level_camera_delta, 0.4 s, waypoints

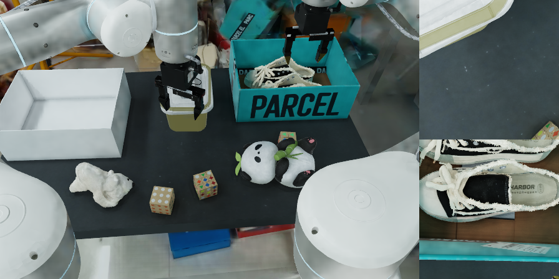R 280 611 824, 1 100 2, 100 -1 10, 84. L -79 652 646, 0 100 0, 91 0 -41, 84. Camera 870, 0 77 64, 100 0 0

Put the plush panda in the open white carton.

L657511434501528500500
